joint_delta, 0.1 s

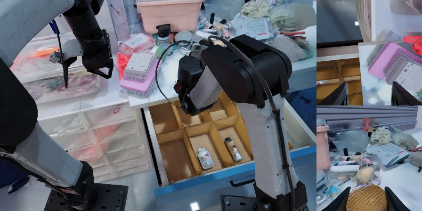R joints 32 130 56 79 58 -2, 479 -95 115, 90 -43 4, -43 -90 -3, 34. L joints -4 90 87 -78 0 -112, 304 206 192, 16 -2 -99, 94 31 14, 46. Camera -89 2 567, 59 9 -80, 10 -99 -5

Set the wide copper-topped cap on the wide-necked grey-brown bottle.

R494506507504488496489 L500500500500500500501
